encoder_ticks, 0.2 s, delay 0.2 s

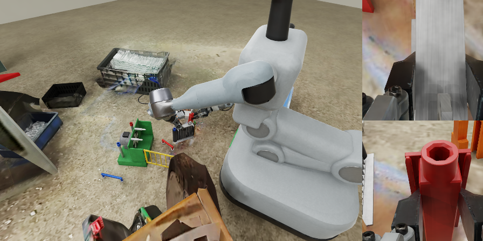R joints -73 56 1 68 22 23 -22, 385 -169 82, 68 61 -42, 67 -75 -1, 26. L joints -3 -74 88 -55 -28 -16 50, 382 -21 107, -35 -44 -83, -78 63 0, 29. Camera -36 773 1090, 34 -62 -71, -88 -48 0
1212,2685,2056,2827,2297,2313,1799,26,2017,1204,3054,1423,1734,1861,2621,29

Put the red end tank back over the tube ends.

1172,2645,2066,2915,2301,2280,1817,0,2021,1200,3054,1421,1732,1858,2622,0
